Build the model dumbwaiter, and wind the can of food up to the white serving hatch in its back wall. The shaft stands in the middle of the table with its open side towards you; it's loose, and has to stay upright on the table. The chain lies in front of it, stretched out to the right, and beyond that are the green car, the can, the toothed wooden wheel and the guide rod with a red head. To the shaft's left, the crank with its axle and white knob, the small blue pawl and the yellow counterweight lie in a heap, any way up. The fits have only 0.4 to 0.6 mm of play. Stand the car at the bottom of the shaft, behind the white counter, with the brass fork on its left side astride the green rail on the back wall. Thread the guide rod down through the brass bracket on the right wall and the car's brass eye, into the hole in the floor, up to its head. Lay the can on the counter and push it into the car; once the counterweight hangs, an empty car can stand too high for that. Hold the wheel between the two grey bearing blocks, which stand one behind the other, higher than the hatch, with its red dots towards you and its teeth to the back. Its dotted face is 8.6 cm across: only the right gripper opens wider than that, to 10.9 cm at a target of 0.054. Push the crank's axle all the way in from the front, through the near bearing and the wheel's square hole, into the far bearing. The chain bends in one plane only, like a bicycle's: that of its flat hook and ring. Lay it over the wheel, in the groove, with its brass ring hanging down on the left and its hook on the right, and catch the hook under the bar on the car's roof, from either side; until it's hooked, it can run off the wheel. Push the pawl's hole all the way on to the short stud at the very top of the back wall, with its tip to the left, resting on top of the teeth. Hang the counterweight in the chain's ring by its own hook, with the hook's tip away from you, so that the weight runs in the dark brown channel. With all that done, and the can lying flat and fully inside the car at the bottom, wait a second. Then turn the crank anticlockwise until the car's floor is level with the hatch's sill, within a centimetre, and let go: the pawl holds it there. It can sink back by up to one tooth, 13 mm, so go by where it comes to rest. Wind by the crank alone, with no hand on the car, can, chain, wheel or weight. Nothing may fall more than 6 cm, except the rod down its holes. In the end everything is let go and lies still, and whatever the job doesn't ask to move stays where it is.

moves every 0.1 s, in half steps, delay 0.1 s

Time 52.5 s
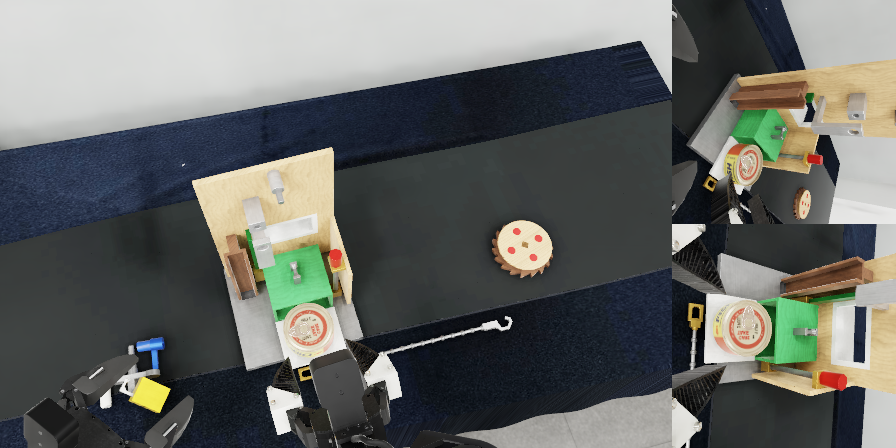C564 R492744310479569569596501529083e580659219 L446722300551542575583500444084e421647182

R506504477508502502500e513496491
R505506489e509498506
hold
R500494506
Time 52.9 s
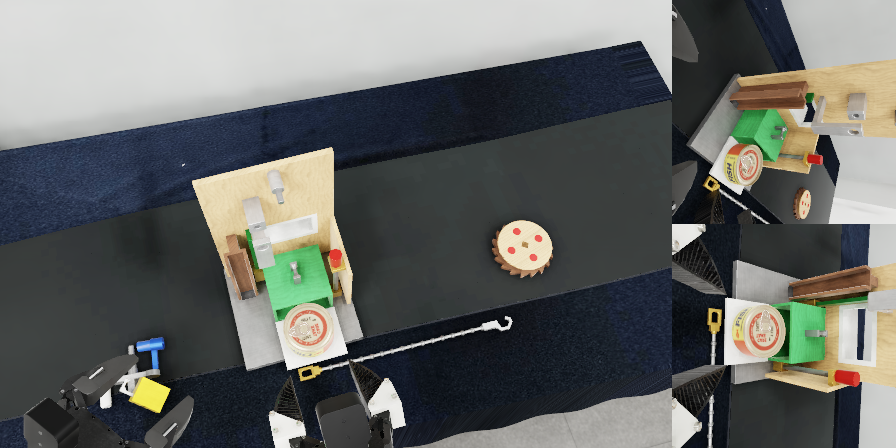C564 R493745307479567571596500528083e582658215 L446722300551542575583500444084e421647182

R499496504
hold
hold
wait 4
R500500500500500500460
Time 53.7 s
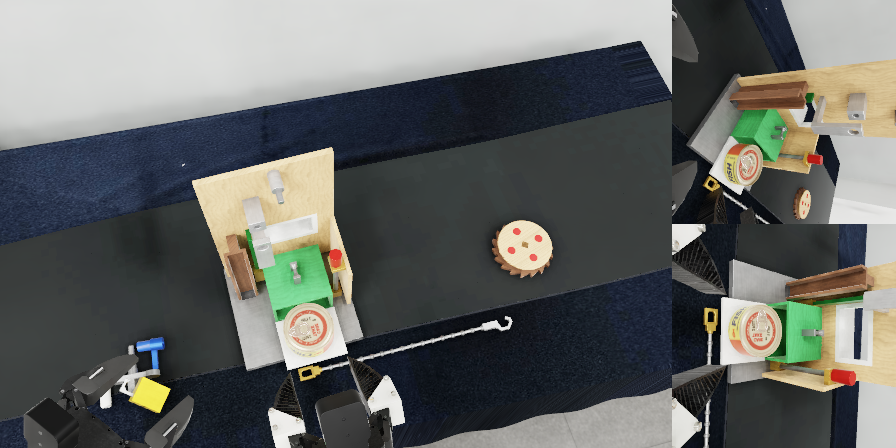C564 R493744308479567572596500528083e582658215 L446722300551542575583500444084e421647182

R500500500500500500460
R500500500500500500460
R500500500500500500472
R500500500500500500486
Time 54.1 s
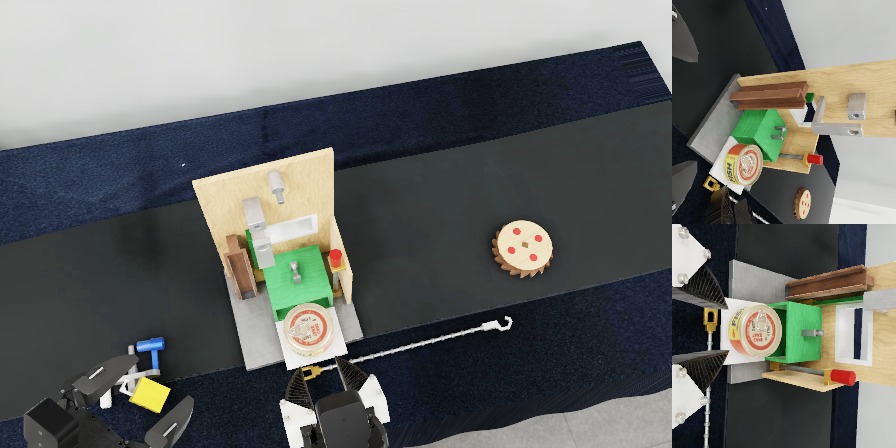C564 R493744308479567572596500528041e582658215 L446722300551542575583500444084e421647182

R500500500500500500493
hold
hold
hold
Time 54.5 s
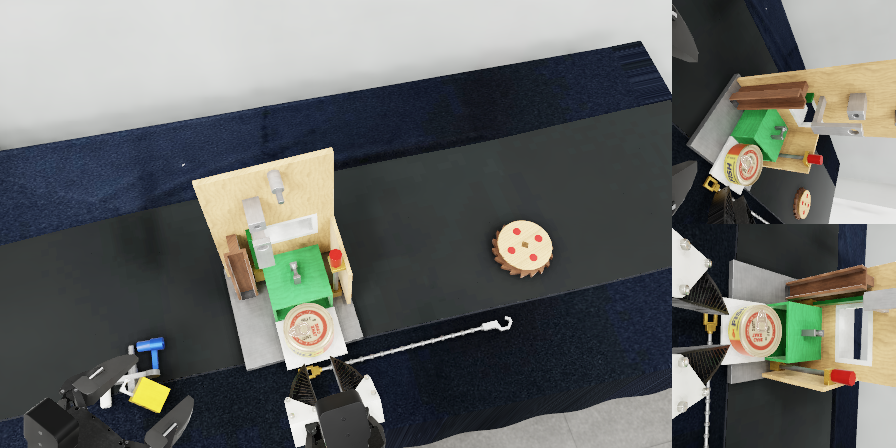C564 R493744308479567572596500528035e582658216 L446722300551542575583500444084e421647182

hold
R497502510
R495502519
R493500527
R490500528
R489500534e492502539
